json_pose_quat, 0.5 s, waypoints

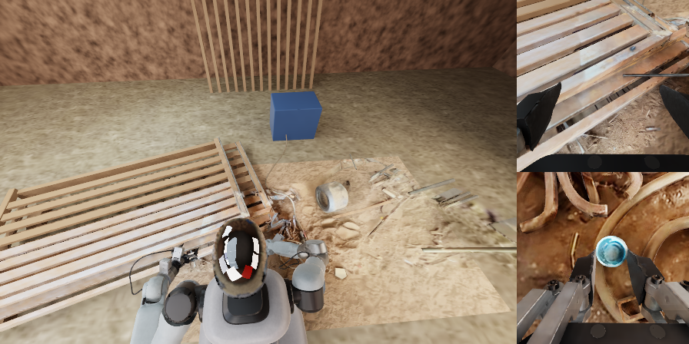R 418 -238 23, 35 -36 -87, -71 -71 1, 28. L 302 327 436, 78 -23 -58, -28 -96 0, 92. Camera -100 -35 1562, 63 -4 -77, -7 -100 -1
{"right": {"position": [0.418, -0.238, 0.023], "rotation": [0.103, 0.893, -0.368, 0.238], "gripper": 0.028}, "left": {"position": [0.302, 0.327, 0.436], "rotation": [0.066, 0.879, -0.125, 0.455], "gripper": 0.092}}

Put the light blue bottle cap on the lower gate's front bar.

{"right": {"position": [0.372, -0.206, 0.181], "rotation": [0.055, 0.942, -0.211, 0.253], "gripper": 0.000}}
